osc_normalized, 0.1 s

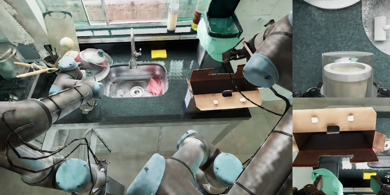R 369 -351 419, 48 1 -88, 0 100 1, 88. L 441 360 53, 0 0 -100, -2 -100 0, 80. Camera -101 5 917, 53 0 -85, -3 -100 -2

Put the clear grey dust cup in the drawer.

[0.000, 0.000, 0.000, 0.000, 0.000, 0.000, -1.00, 0.000, 0.000, 0.000, 0.000, 0.000, 0.000, 0.10]
